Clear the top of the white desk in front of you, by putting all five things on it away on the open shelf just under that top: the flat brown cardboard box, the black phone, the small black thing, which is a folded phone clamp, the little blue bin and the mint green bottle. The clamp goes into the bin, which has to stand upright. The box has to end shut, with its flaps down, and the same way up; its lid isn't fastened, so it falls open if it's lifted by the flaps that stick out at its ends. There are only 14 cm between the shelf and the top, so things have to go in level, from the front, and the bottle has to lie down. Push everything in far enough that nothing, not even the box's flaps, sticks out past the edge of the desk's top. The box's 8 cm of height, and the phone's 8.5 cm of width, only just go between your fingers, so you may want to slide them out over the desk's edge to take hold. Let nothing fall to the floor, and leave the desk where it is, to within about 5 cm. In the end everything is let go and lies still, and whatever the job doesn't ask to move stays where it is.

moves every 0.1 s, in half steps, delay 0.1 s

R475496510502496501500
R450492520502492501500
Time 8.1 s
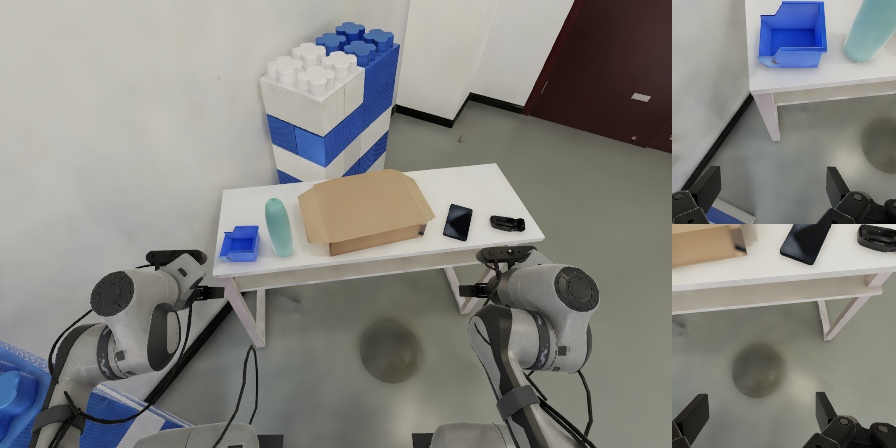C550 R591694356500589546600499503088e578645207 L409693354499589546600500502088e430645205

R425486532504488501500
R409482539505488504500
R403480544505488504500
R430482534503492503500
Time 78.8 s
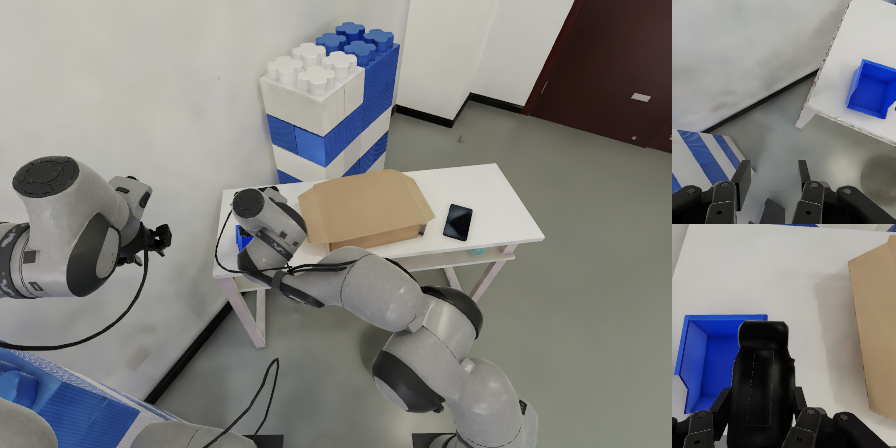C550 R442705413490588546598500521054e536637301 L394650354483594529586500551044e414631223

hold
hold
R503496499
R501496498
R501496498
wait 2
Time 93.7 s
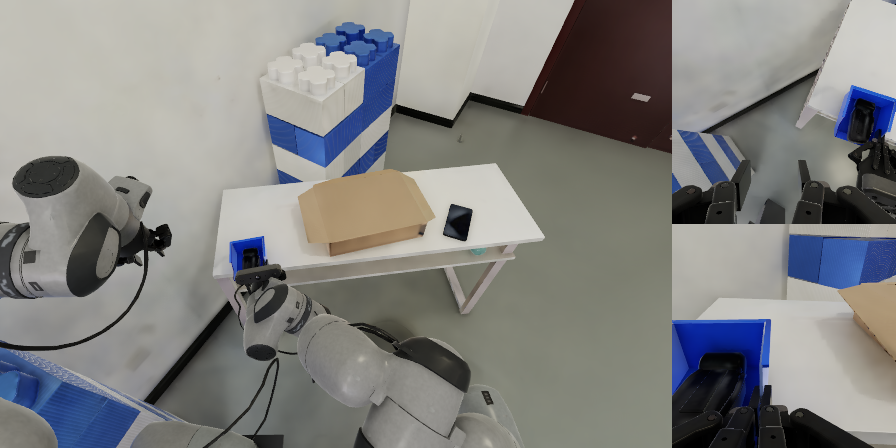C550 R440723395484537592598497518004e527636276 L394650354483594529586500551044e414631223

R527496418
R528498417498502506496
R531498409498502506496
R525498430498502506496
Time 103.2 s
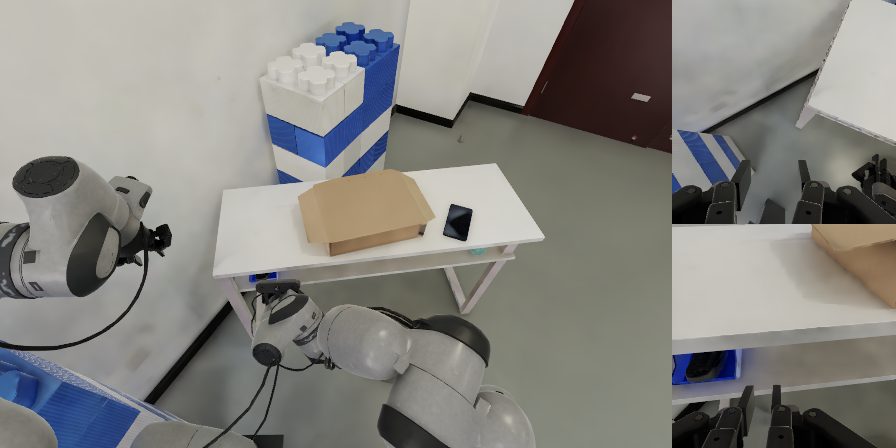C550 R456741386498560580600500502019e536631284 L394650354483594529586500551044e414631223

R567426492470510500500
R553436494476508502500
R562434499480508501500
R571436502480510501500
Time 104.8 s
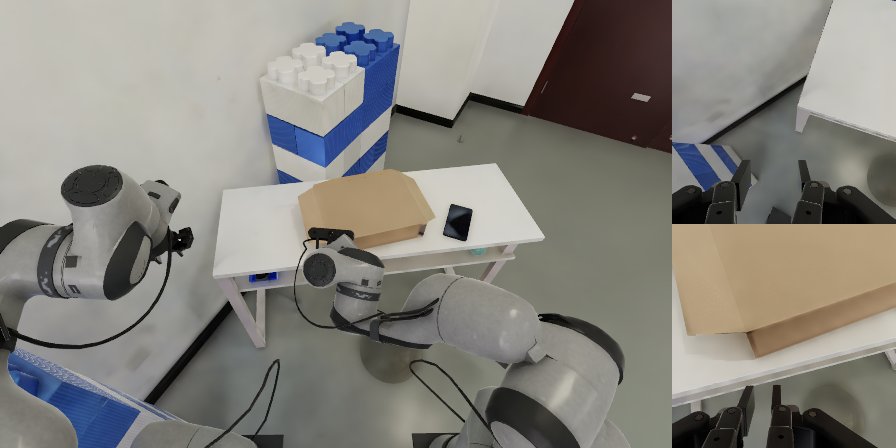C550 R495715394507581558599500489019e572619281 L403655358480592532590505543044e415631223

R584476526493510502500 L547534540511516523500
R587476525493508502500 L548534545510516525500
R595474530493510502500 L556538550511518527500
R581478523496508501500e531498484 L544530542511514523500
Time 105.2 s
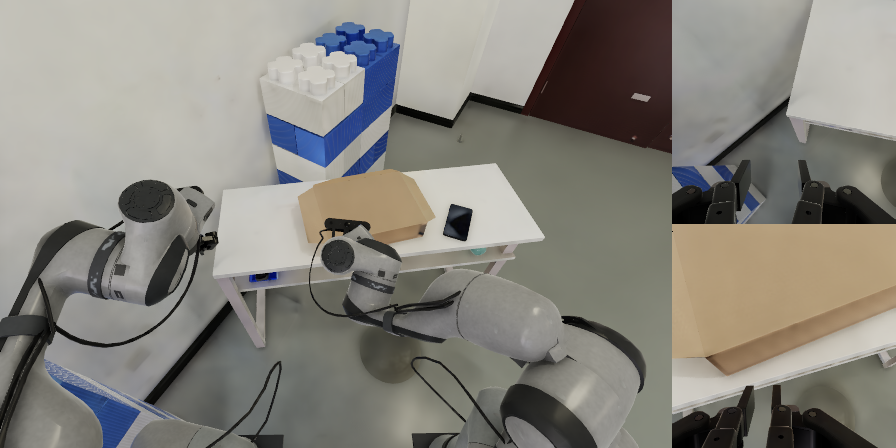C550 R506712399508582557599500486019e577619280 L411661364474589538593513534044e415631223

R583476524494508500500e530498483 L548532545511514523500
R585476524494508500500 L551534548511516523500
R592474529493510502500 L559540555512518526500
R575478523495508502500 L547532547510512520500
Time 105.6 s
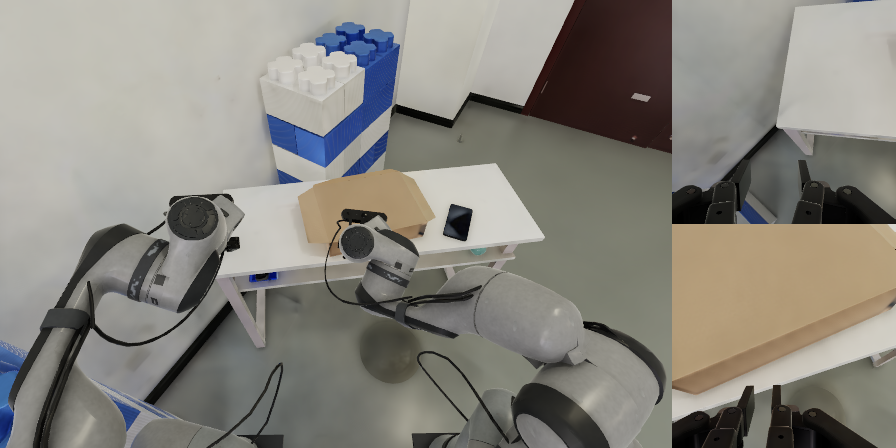C550 R518710403509583555599500483019e581618278 L420666369469585544594521525044e416630224

R580476525495508502500 L549534546511512523500
R584476526496508501500 L551534548511514523500
R593474530494510500500 L558538551512518526500
R578478526494508500500 L546532542510514520500
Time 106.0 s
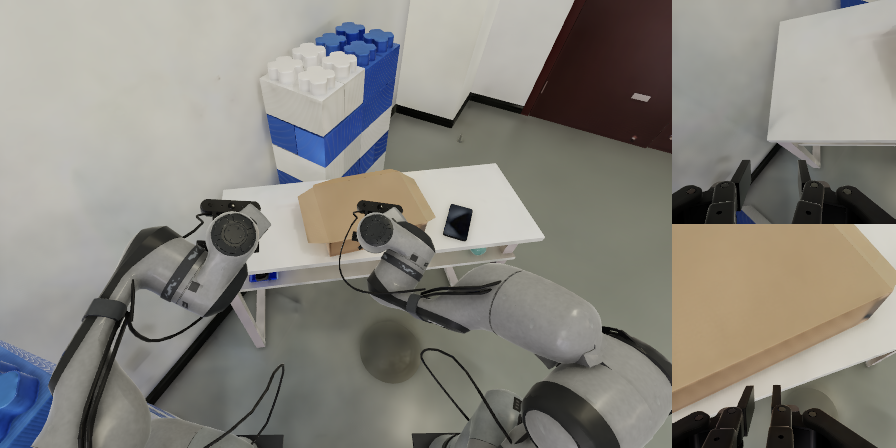C550 R528707407510584553598501481019e585618277 L428671374465580549594530518044e417628226

R581474529494508500500 L549536541511514521500
R584470533494510500500 L551536542513514524500
R593468538494510500500 L556540544514516526500
R578470532496510501500 L547534536510512520500
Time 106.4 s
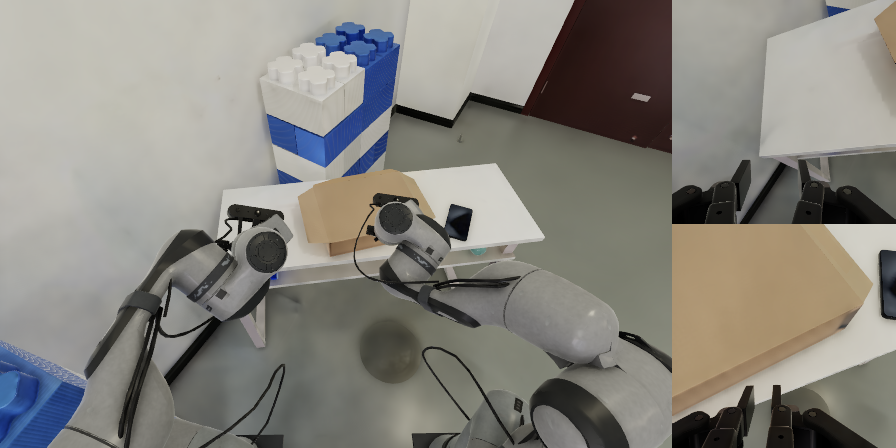C550 R539705411510586551598501479019e588619277 L436677379461573556591539512044e419627229

R581472536496510501500 L545536535510512520500
R583474536496510499500 L543536539511514523500
R593474542496510499500 L549538541514516526500
R576476536496508499500 L538532535511512521500
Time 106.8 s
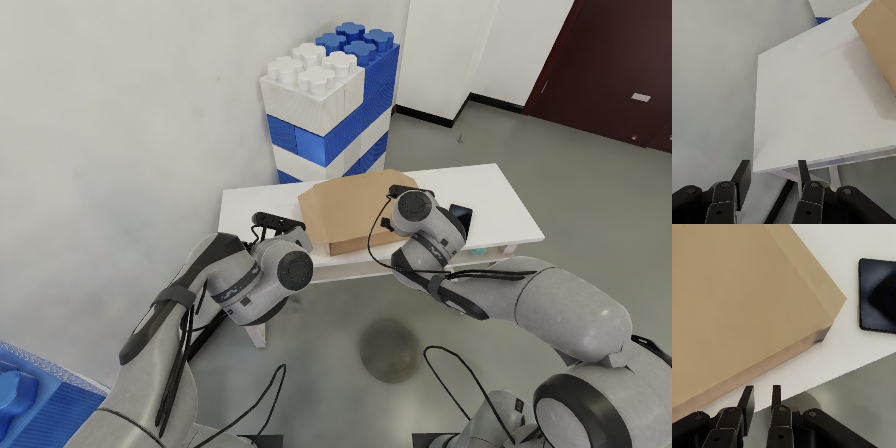C550 R549703415511586549597501476019e590619277 L444682382458567562587549506044e422625232

R581478540496510499530 L541536534511512521500
R582480543496510499530 L543536535513512522500
R593480549497510497526 L548542537514514526500
R578484543497510497517e470498519 L538536531512512519500
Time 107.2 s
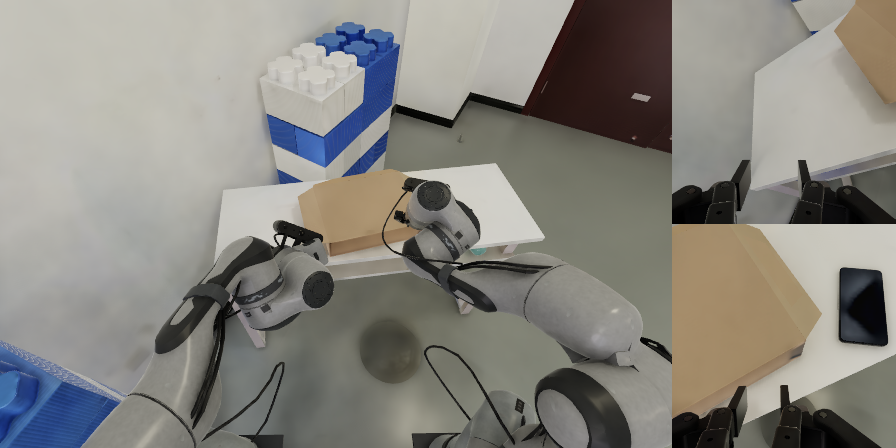C550 R560701419511587548597502474036e591619277 L450687385456558568581558503044e426623236

R580486548499510496508e464498523 L540540530512512519500
R583488553499508496500 L540540530511514521500
R589488560499508496500 L547542530515516524500
R574490554501508496500 L540536525510512519500
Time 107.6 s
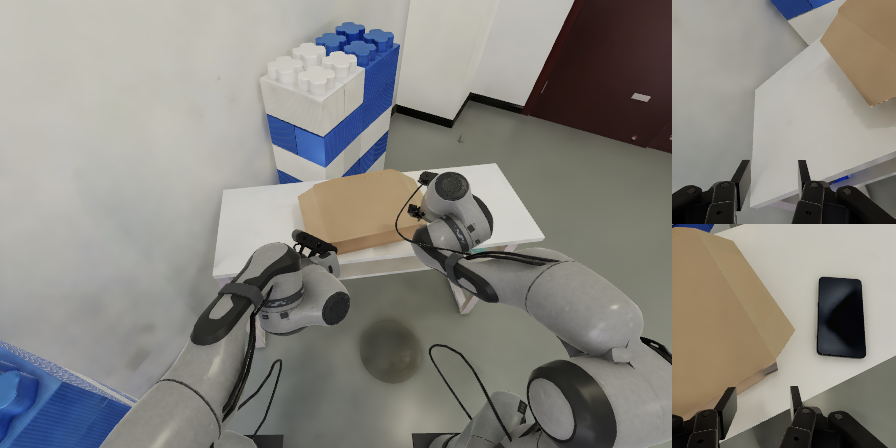C550 R569700422512588547596502472049e590619278 L456691387454551573575566501044e430622240

R577490558502508494500 L542540526510512519500
R581492559504508495500 L542540526511512521500
R591492565504510495500 L547540528514514526500
R578492556502508494500 L538534524510510519500
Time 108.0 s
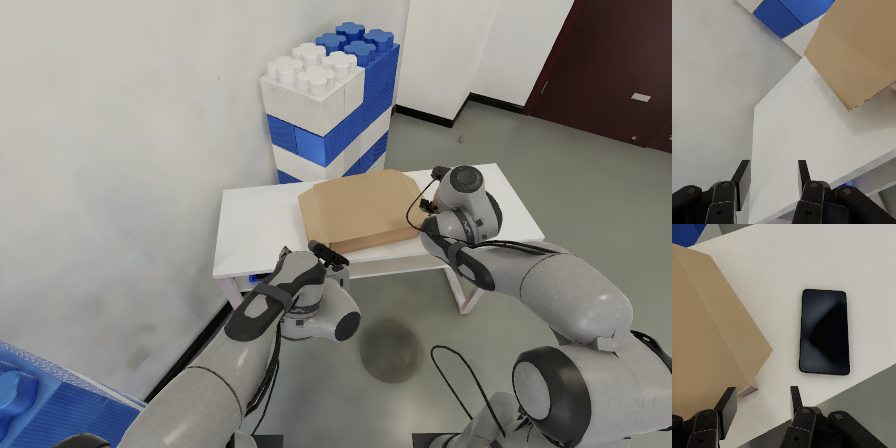C550 R580701428513588546595502470049e586619282 L463697389455540580566575499044e434621245

R581492559503508492500 L542536526510510519500
R582494562505508493500 L545534529511510521500
R592494569505508493500 L552536534515514524500
R581494559505508493500 L547532530510510519500
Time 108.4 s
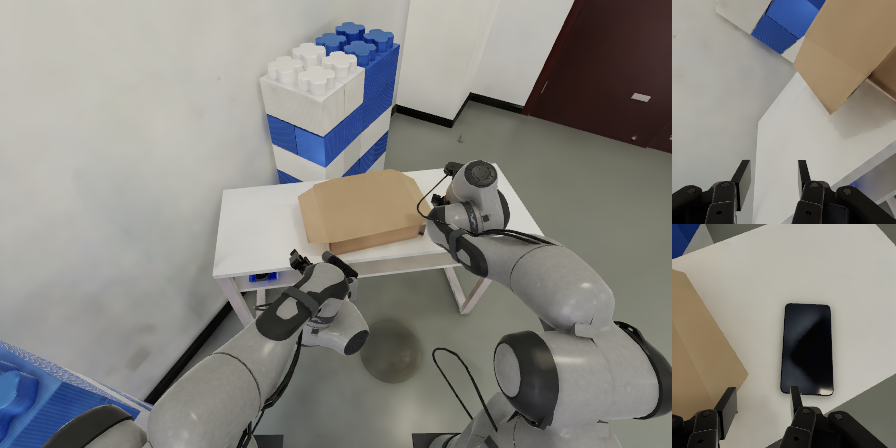C550 R590701433513587547595503468049e581620287 L469702390456531584556583499044e437620252

R584494562503508491500 L550538531511512517500
R583496564505508491500 L552538534512512519500
R589496566505508493500 L556540533514514520500
R576496560503508492500 L549540530509512516500
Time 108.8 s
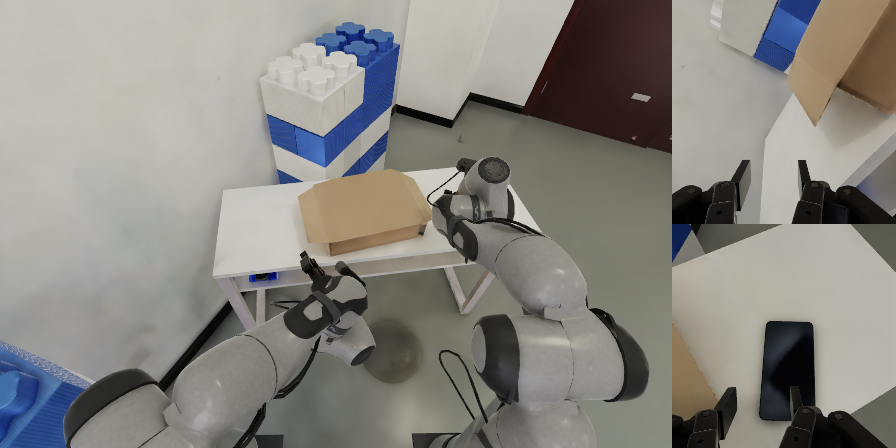C550 R601702439515587548594503466049e576622293 L475706391459520589546589501044e440619262

R569496555503506492500 L547538530507510511500
R557494553503506492500 L540532530507508511500
R550492550504504495500 L537526528507508509500
R546492544504504495500 L536524524506506506500
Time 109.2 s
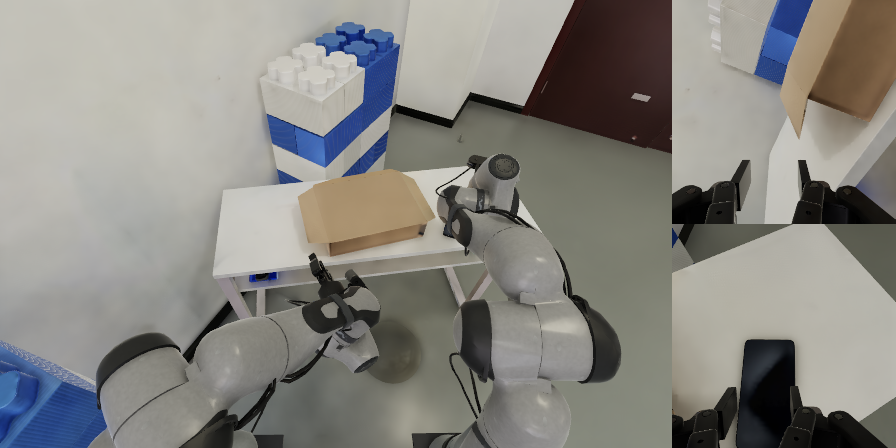C550 R610703444517586548593501464049e572624300 L480711393462513591537593502044e441620274

R539492540504504495500 L530522522505506504500
R534492536 L529516519505506504500
R528490534 L525514518506506502500
R524490532 L524510515506504502500
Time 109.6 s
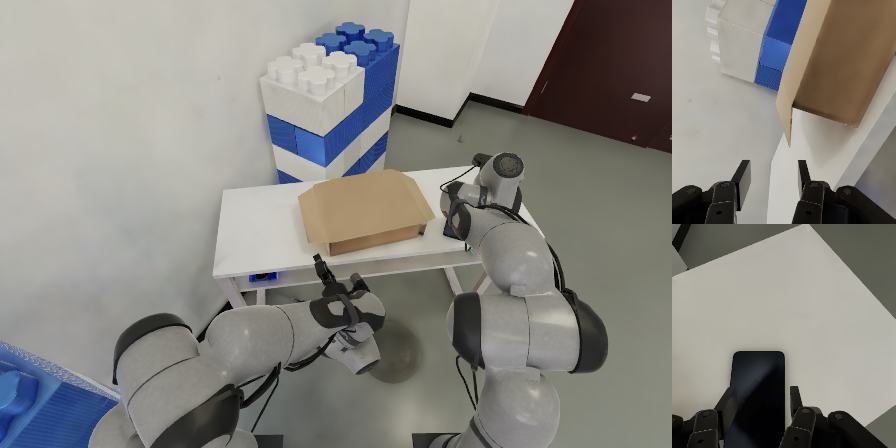C550 R615704447519585548593501463049e571626304 L483714394464510593533594502044e441621281

R524490532 L525510513506504502500
R525490530 L526510511506504502500
R520490528 L524508511504504501500
R515490524 L519506511
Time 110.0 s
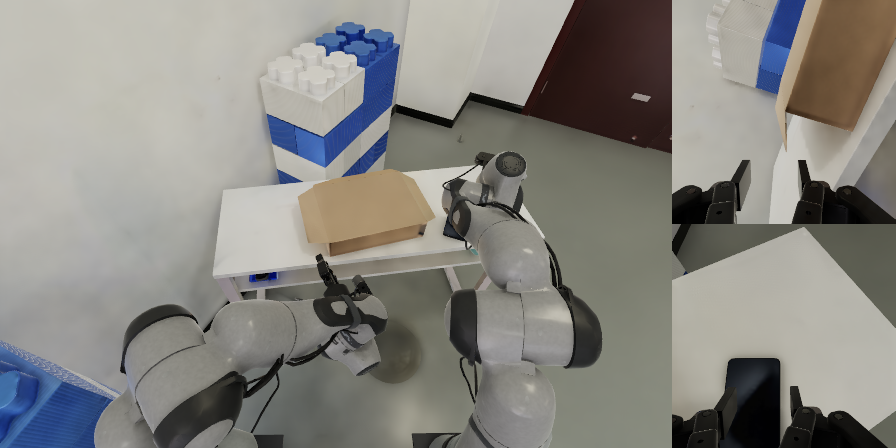C550 R618704449519585549593500463049e570627306 L484715395465508593530595503044e442622285

R510490520 L517502511
R506492519 L515500512
R507490517 L514498509
R505492515 L514498509
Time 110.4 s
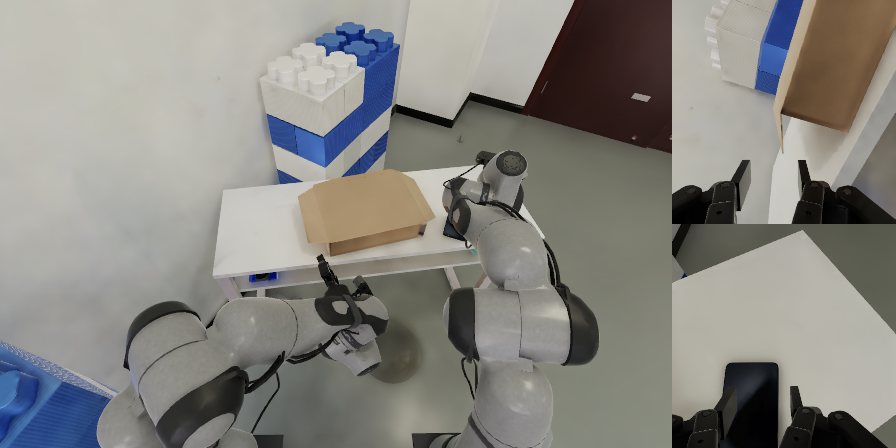C550 R619704450519585549593500463049e570628307 L485716395465508593530595503044e442622287

R505496510 L512500509
R502500505 L509502505
L503502503
hold
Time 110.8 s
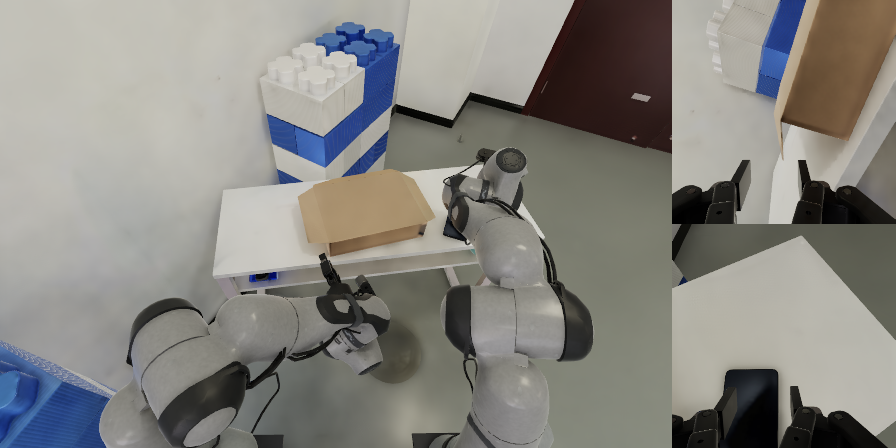C550 R619703452520585549593500462049e570629309 L487716396466507594530595504044e442623289

hold
R499498496
R499498496
R499498496
R499498496
R497498497
R497498497
R497498497
R497498497
R497498497
R497498497
R497500497
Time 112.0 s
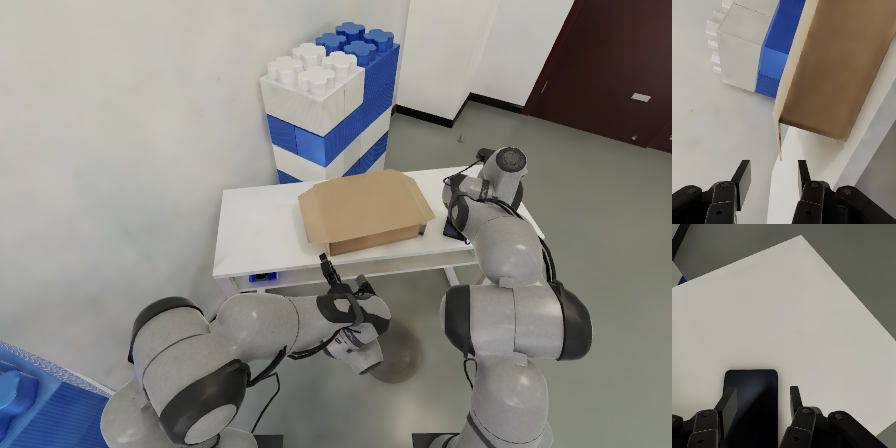C550 R620703452520585549593500462049e570629309 L487716396466507594531595504044e442623289

R499502497
R499502497
R499502497
R499502497
R499502497
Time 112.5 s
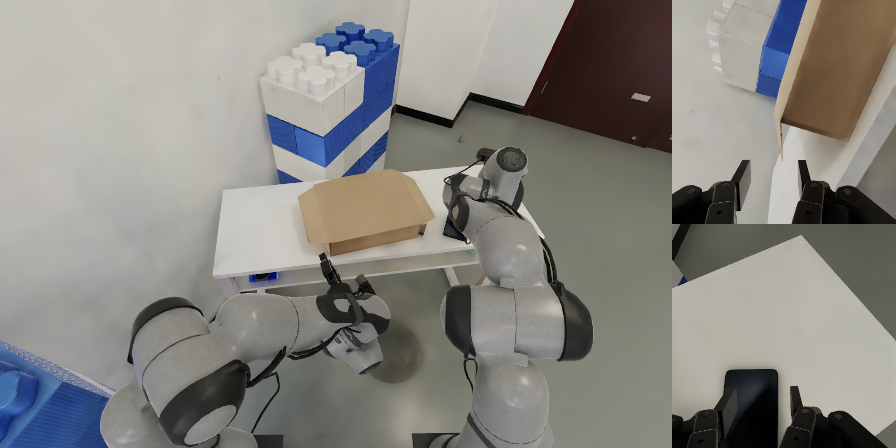C550 R620703452520585549593500462049e570629309 L487716396466507594531595504044e442623289

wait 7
L493506519
L485510535
L479516552
L475524563499502497500
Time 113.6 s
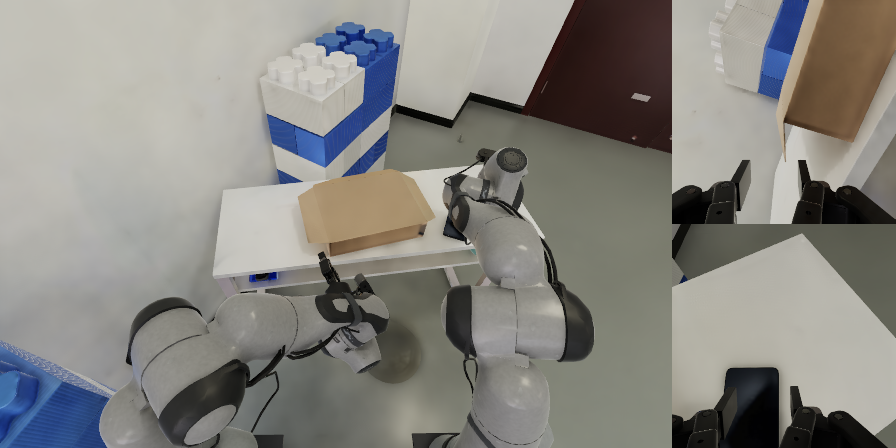C550 R619703452520585549593500463049e570629308 L486715397466506594530595505044e442623289

L477530570
L482530574
L485528576495500496500
L489526577495498496500
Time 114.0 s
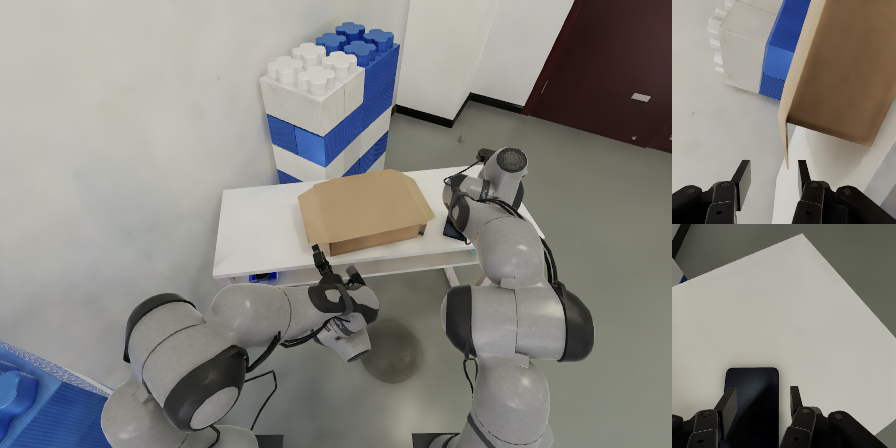C550 R619703452520585549593500463049e570629308 L480716406467504594530595506044e440624293

L489524577495498496500
L490524575
L493524568
L496524558
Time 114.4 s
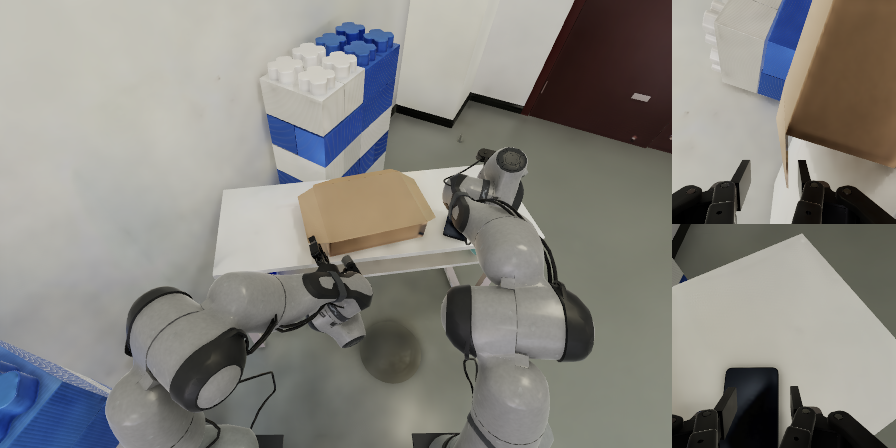C550 R619703452520585549593500463049e570629308 L477716415467505594531595506044e438625298

L501522543
L506522532
L507520522495500502460
L508520518495502502460
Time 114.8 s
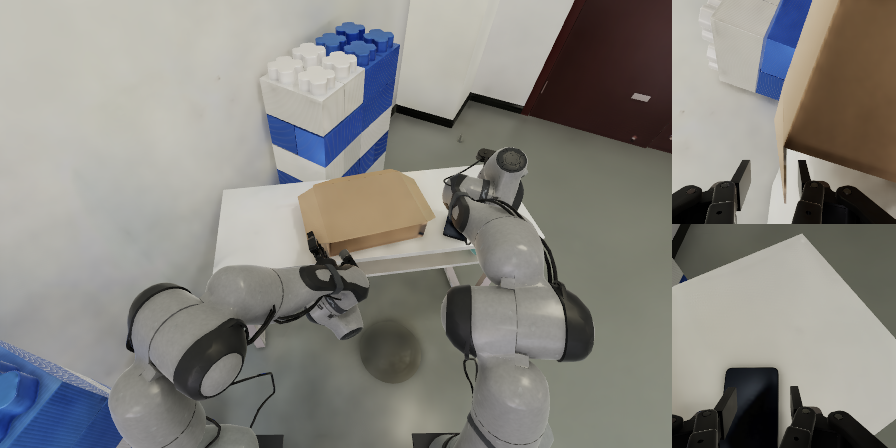C550 R619703452520585549593500463049e570629308 L476717419466505594533594506042e437626301

L507518517495500502460
L505518517495500502470
L503516514495500502481
L504510512497500503491
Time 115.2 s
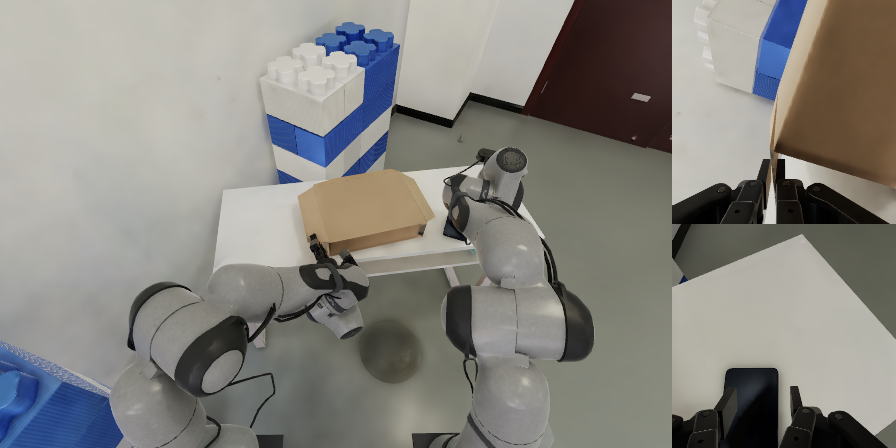C550 R619703452520585549593500463049e570629308 L477718420467506594532594505007e437627302

L504508506497500501494
L506508502497500501494
L505508498497500501494
L504508495
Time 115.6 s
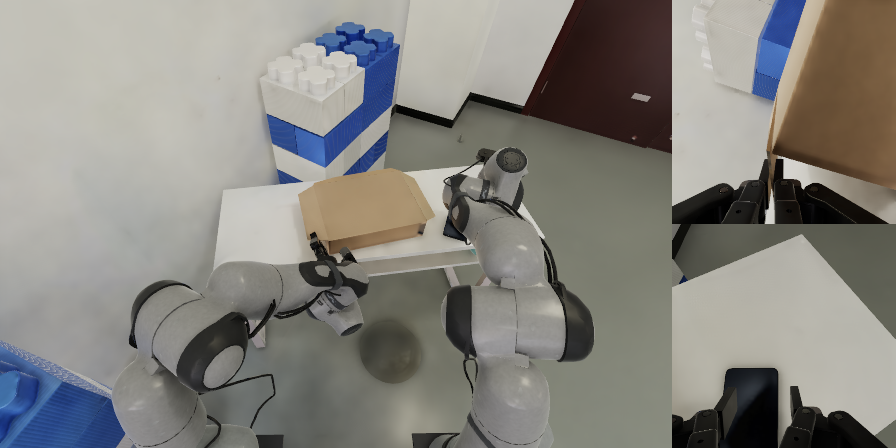C550 R619703452520585549593500463049e570629308 L477718422467506594532595505006e437628303

L504508495
L504508495
L504508495
L504508495
L502506494
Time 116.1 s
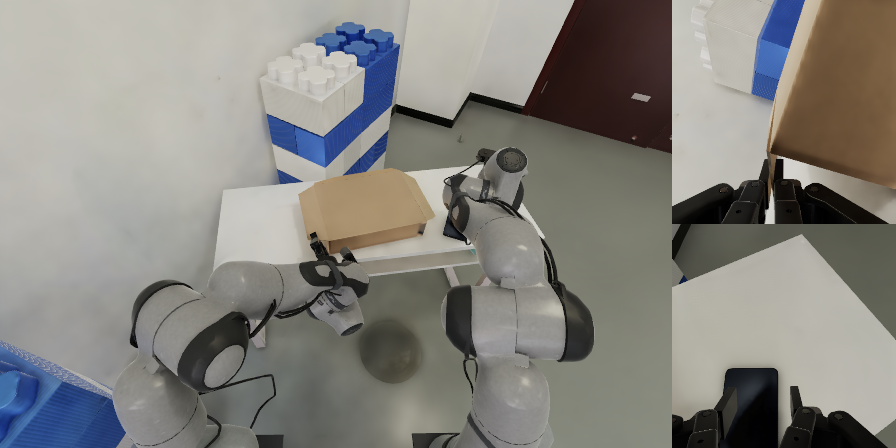C550 R619703452520585549593500463049e570629308 L477719422467506594531595505006e437628303

L502504494
L501504496
L500504489500502500494
L500504483
L498504465500508500494
L498506448500512500494
L495506430500516500494
L493506419501520498493
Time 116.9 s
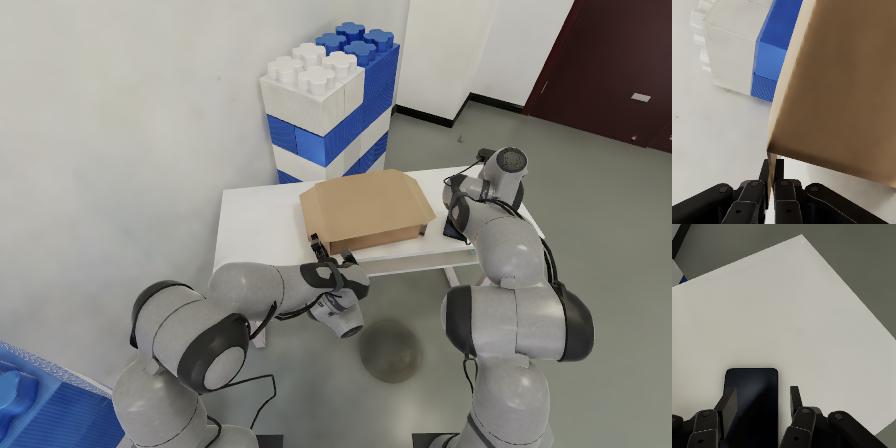C550 R619703452520585549593500463049e570629308 L478719420468506595531595504006e438627302

L489508417499520497493
L487508423499518497493
L485508431499516497493
L485506448499512497493
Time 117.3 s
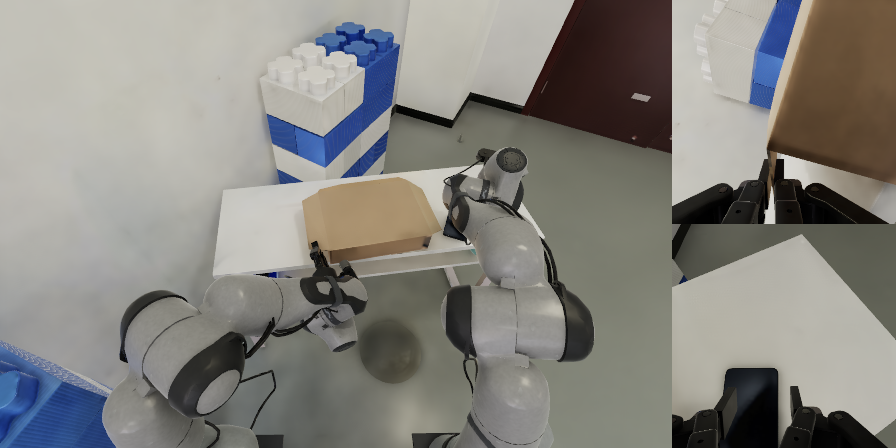C550 R619703452520585549593500463049e570629308 L478719412475506596530595502007e438624294

L485506454499512496493
L485508458499510496493
L486508461501510496493
L487508459501510496493
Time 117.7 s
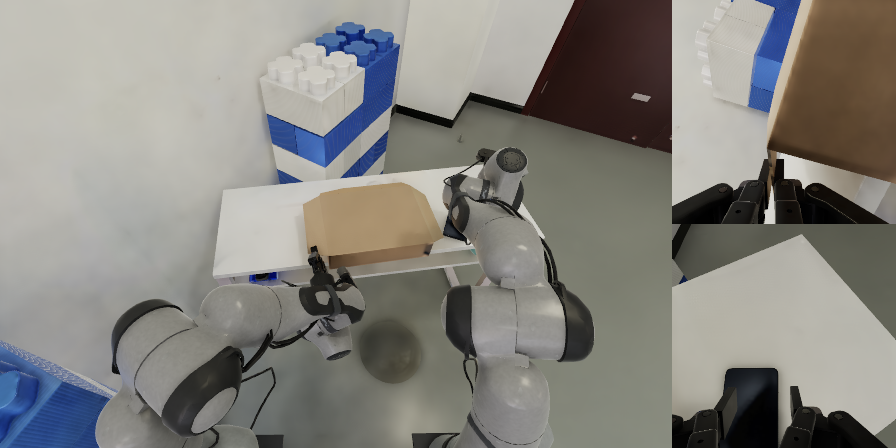C550 R619703452520585549593500463049e570629308 L478719408478507597530595500007e438622289

L487508459499510496493
L489508460499510496493
L490508464499508496493
L489508471499508497493
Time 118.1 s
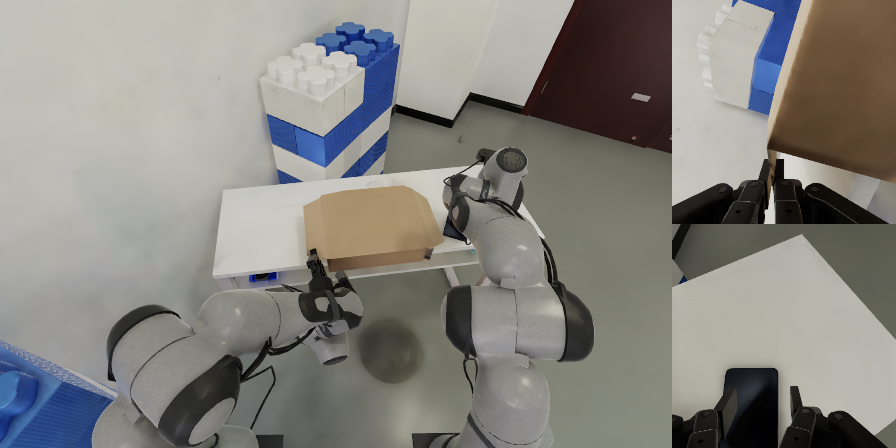C550 R619703452520585549593500463049e570629308 L478719405480506598530595500007e439621287

L490508475499506497493
L490508480499506497493
L490508481499506496493
L490508481499506496493
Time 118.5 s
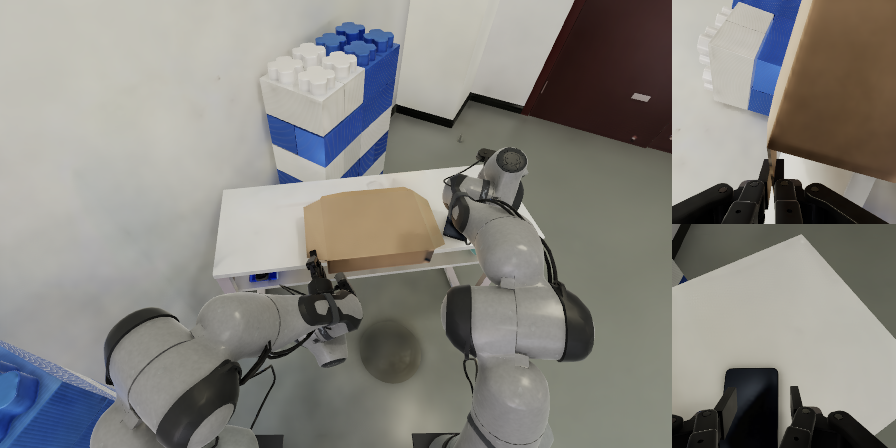C550 R619703452520585549593500462049e570629308 L477719404481506598530595500007e439621285

L490508481499506496493
L490508481499506496493
L491506484499506496533
L493504489499504497533
L496500494501504496532
L495488502503504497522
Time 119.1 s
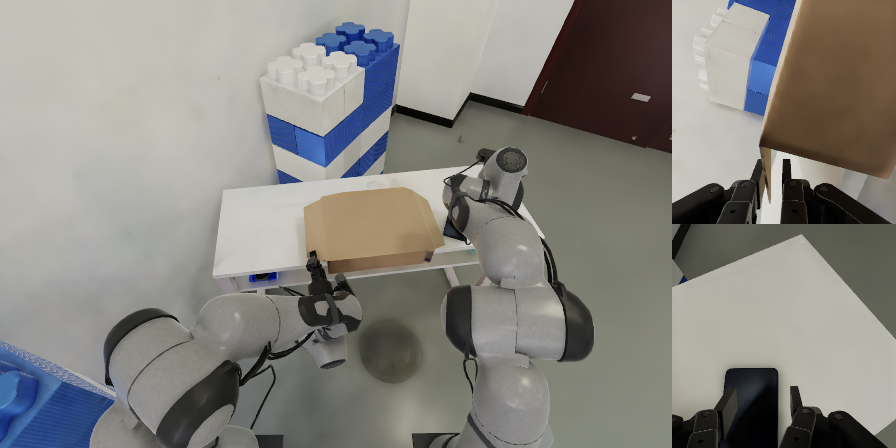C550 R619703452520585549593500462049e570629308 L478721403482509598530595497022e439621285

L498476487507502498512
L503468467508502496500
L509464440510502497500
L511460417510500497500
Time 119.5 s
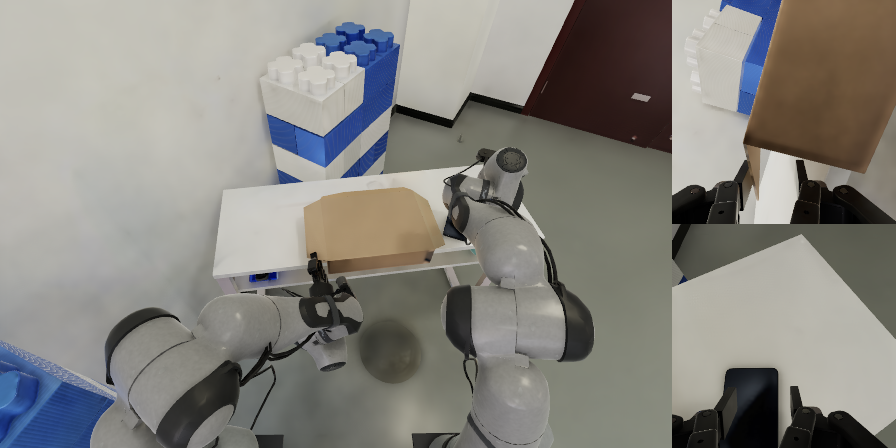C550 R619703452520585549593500462049e570629308 L479723402483511598530595495040e439621285

L505460423510500497500
L519464424511500498540
L529468432511498498540
L534472440511496498540
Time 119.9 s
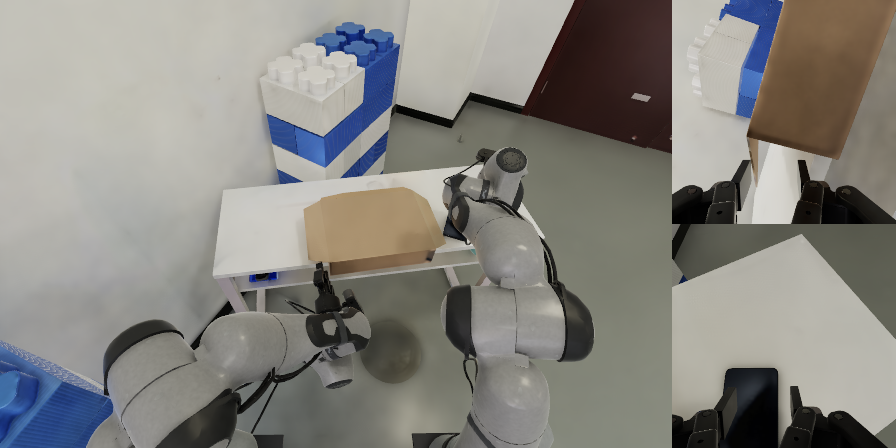C550 R619703452520585549593500462049e570629308 L485723390485512598531595493048e441620278

L547472459507500505535
L558474476503504510525
L554476492503504510516
L562480510498506512506
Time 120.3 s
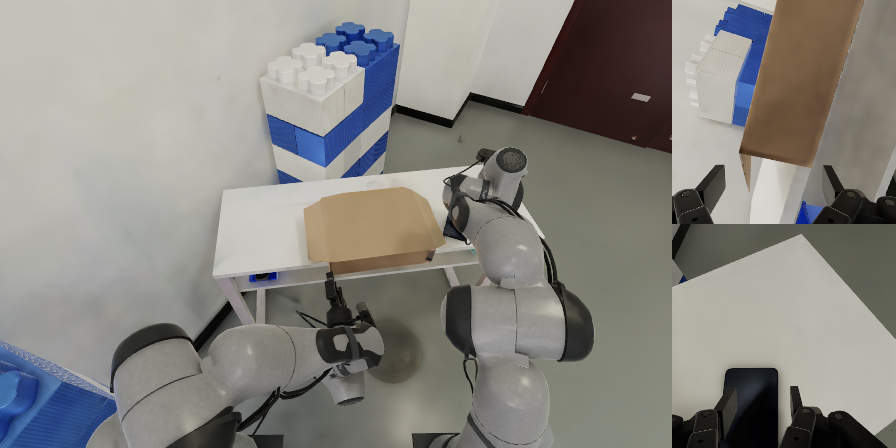C550 R619703452520585549593500462049e570629308 L494724383488513598528595491082e442620276

L570484523492508516500
L568486529488510515500
L575488534486512516500
L579488535485514518500
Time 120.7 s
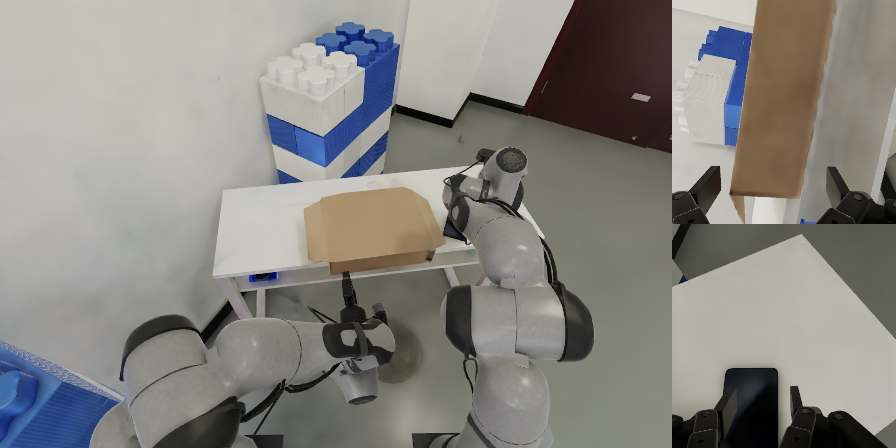C550 R619703452520585549593500462049e570629308 L507724383494519598518597482088e443621280

L570488536488512517500
L562488540488510515500
L550490539490508511500
L541490538492506510500
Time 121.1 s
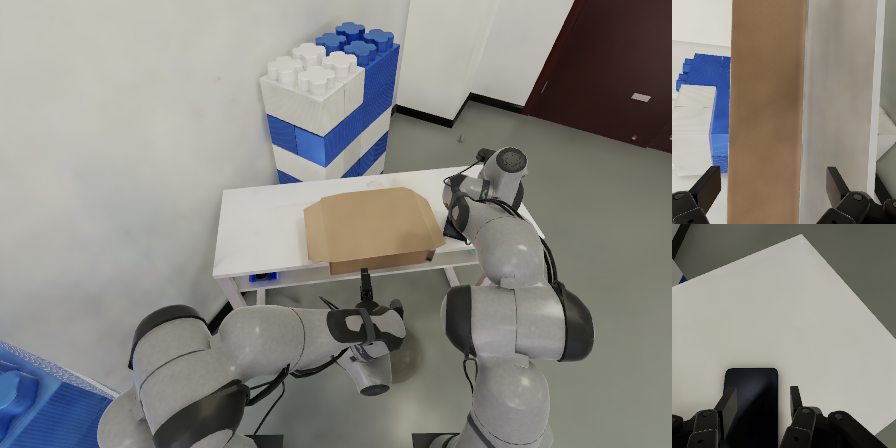C550 R619703452520585549593500462049e570629308 L520725385500528596506596472088e444622285

L532488535495504509500
L523484532496502505500
L511482534
L500480536
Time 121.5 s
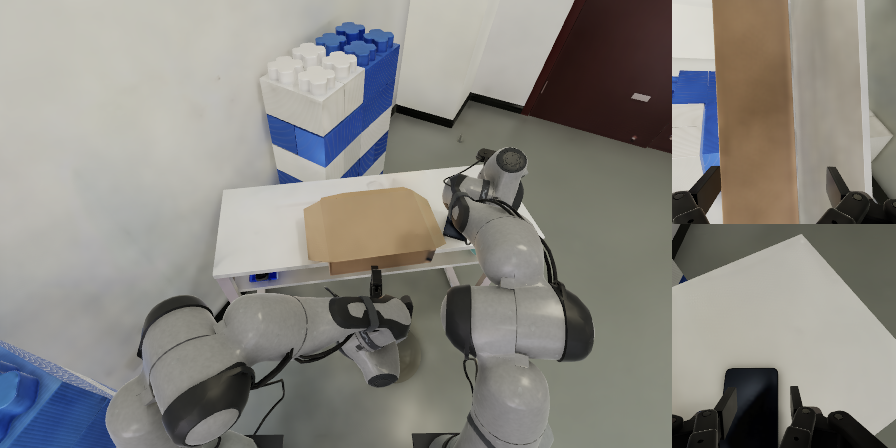C550 R619703452520585549593500462049e570629308 L526727387503533594499594467088e444624290

L493478538
L491478537504496499500
L492478540
L493476538
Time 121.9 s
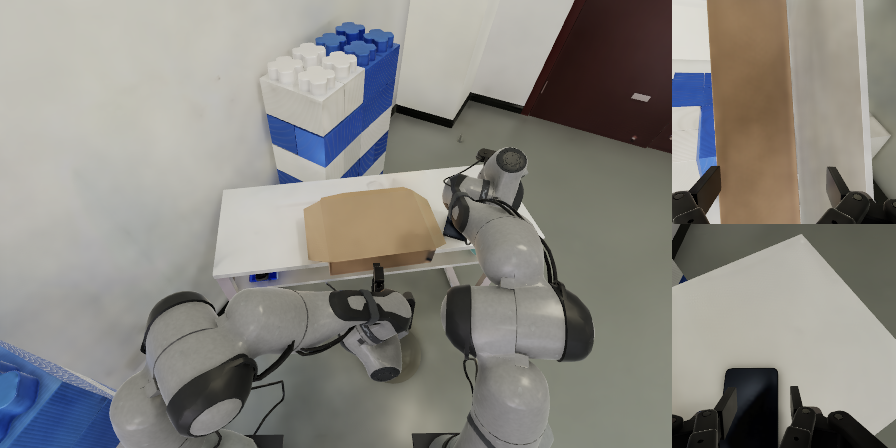C550 R619703452520585549593500462049e570629308 L527727390503535594498594466088e444624292

L492476533505498498500
L490474528505498498500
L489474524507498498500
L488472521508498496500
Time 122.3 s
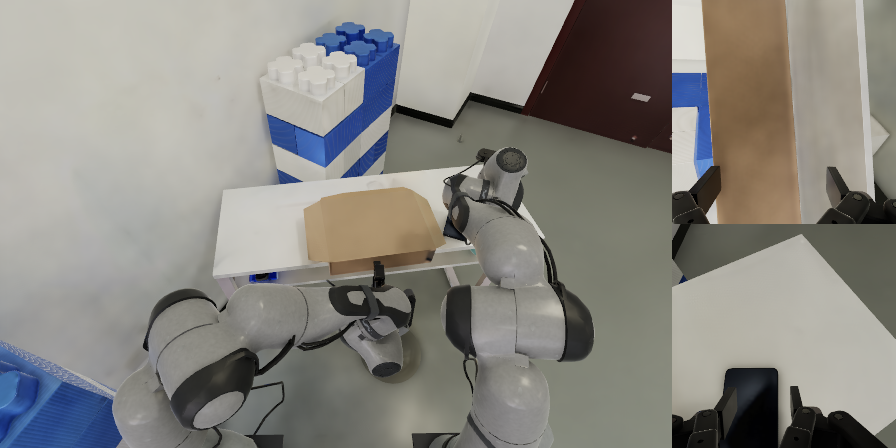C550 R619703452520585549593500462049e570629308 L528728391503536593498593464088e444625294

L488472521508498496500
L488472521508498496500
L489474519508498496500
L488478515506498496500
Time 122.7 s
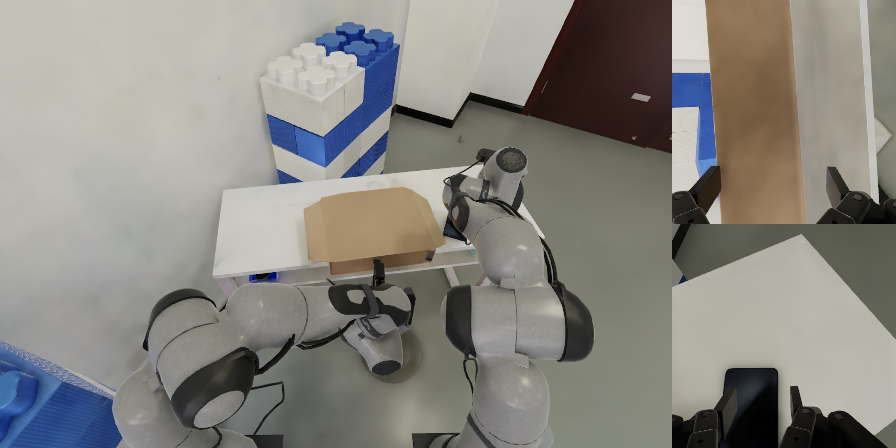C550 R619703452520585549593500462049e570629308 L528726393503535594498594465088e444625294

L489484507
L494488500
L496492494
L498496493
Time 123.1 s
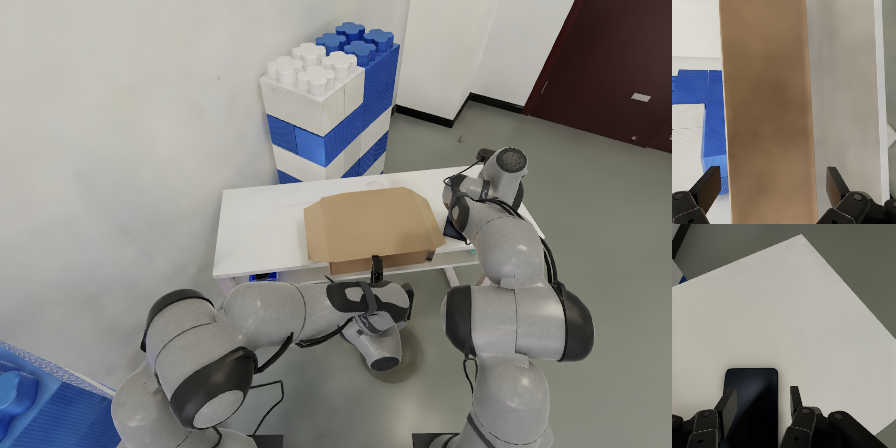C550 R619703452520585549593500462049e570629308 L527724395502533594499594467088e444625294

L498500493
L498504493
L498504493
L499504496
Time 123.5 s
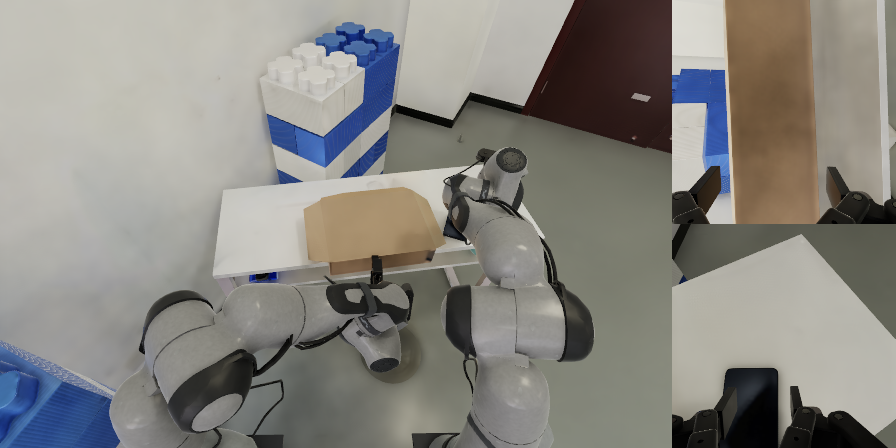C550 R619703452520585549593500462049e570629308 L526724394502532595500595468088e444625293

hold
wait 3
L505500515
L509500529499498502500
L513502541
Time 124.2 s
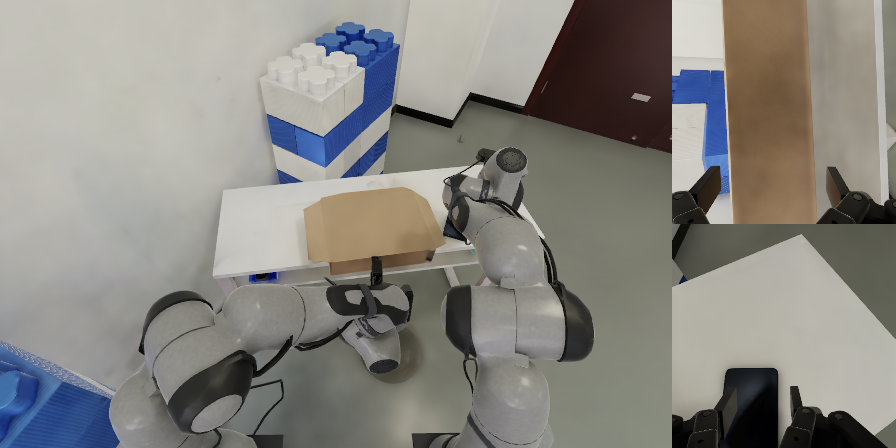C550 R619703452520585549593500462049e570629308 L526724394503532595500595468088e444625293

L518504549499494502500
L518510545
L517520540497496503500
L516524538498496506500
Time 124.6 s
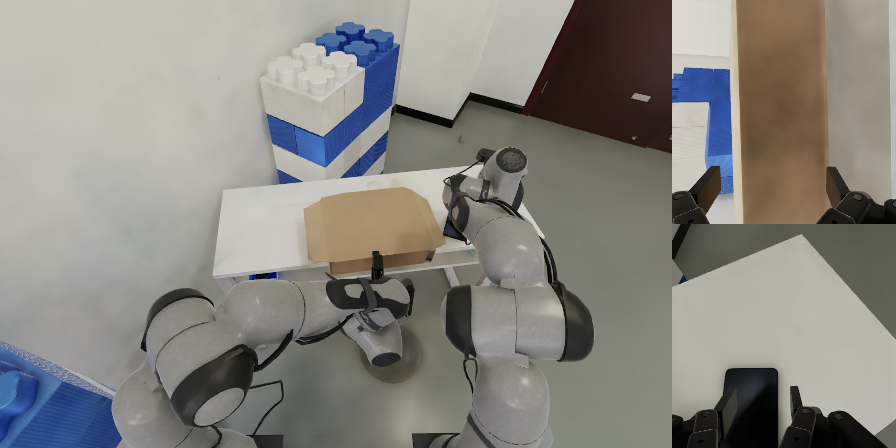C550 R619703452520585549593500462049e570629308 L527722398502532595502595468088e444625295

L513524530498496506500
L510526525500496506500
L510530519500498506500
L509528516500498506500
